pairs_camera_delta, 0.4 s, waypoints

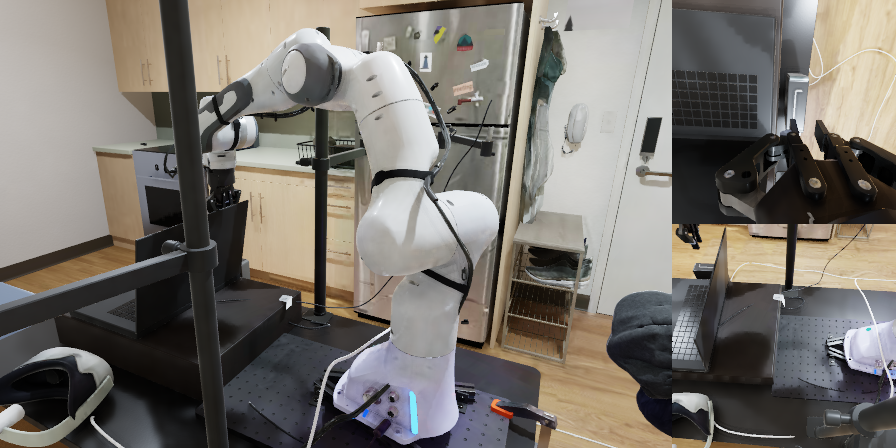R -318 -3 1205, -1 95 32, 44 -28 85, 27. Camera 574, 0 -95 -30

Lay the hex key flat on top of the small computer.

position x=+0 y=-3 z=-4 rotation rx=-1.4 ry=+0.1 rz=-0.5 grip=-1
